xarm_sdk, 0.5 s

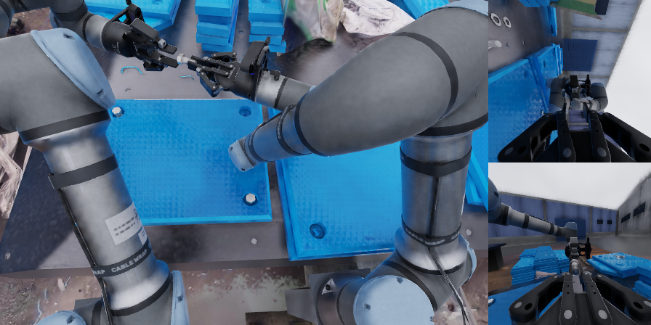R 561 47 241, 47 88 -2, 88 -47 -4, 16. L 591 99 235, -47 -88 2, 5 0 100, 38. Camera 61 6 753, 41 -9 -91, -10 -99 5
right.set_servo_cartesian([561.0, 47.1, 241.4, -113.6, -87.8, -4.5])
right.set_gripper_position(154)
left.set_servo_cartesian([591.1, 99.4, 235.4, 88.7, 2.7, -27.9])
left.set_gripper_position(367)

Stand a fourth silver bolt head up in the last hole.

right.set_servo_cartesian([561.1, 47.0, 241.4, -112.0, -87.8, -6.0])
right.set_gripper_position(2)
left.set_servo_cartesian([581.3, 83.1, 236.3, 88.8, 2.3, -28.0])
left.set_gripper_position(2)
